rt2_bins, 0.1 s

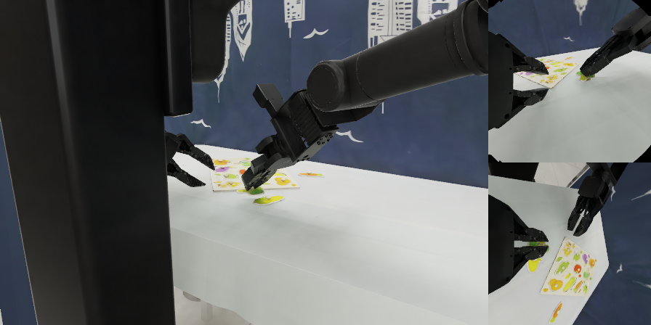R 150 -62 52, 27 67 -70, 93 -37 0, 12. L 142 68 49, 72 -33 -61, -56 25 -79, 39. Camera -516 -463 321, 81 52 -28, 54 -84 1

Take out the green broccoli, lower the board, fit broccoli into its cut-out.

0 128 128 128 128 128 128 255 128 128 128 128 128 128 160
